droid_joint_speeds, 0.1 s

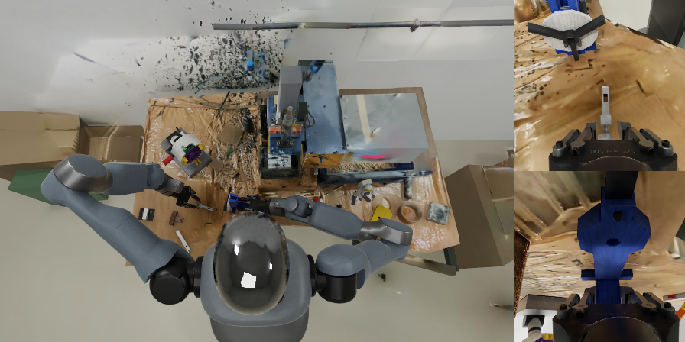R joints -32 43 -45 110 -148 12 13, 311 89 29, 20 85 -49, -97 23 0, 34. L joints 117 47 -31 -104 -42 -21 27, 310 258 28, -14 -42 -90, -94 33 0, 29. Camera -16 -15 1283, 36 1 -93, -1 -100 -1

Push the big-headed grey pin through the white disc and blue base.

[0.00, 0.00, 0.00, 0.00, 0.00, 0.00, 0.00, 0.82, 0.06, 0.01, -0.03, 0.01, 0.00, 0.02, -0.03, 0.71]
